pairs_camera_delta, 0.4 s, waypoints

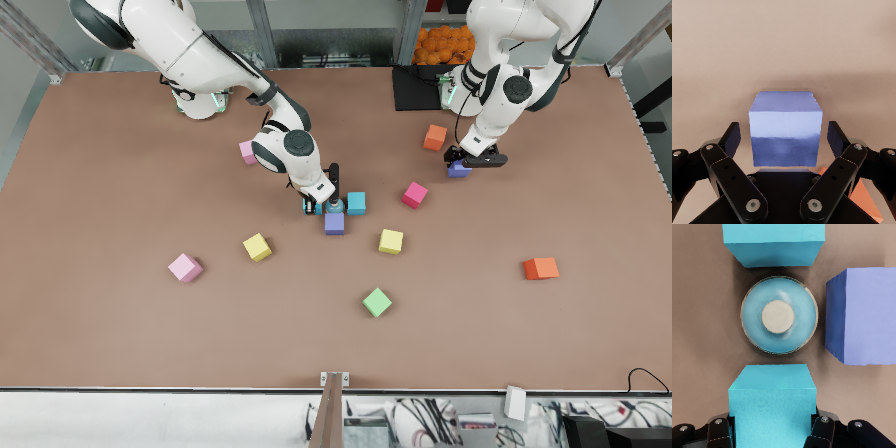R -81 -70 982, 1 33 94, 1 94 -33, 54. L 442 -208 1014, 2 33 94, -100 1 1, 88. Camera 935, -2 -33 -94

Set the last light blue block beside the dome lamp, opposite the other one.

R: position x=+0 y=+0 z=+0 rotation rx=-0.1 ry=+0.1 rz=+0.1 grip=+35 | L: position x=+0 y=-1 z=+3 rotation rx=-0.7 ry=+0.2 rz=+0.0 grip=-40
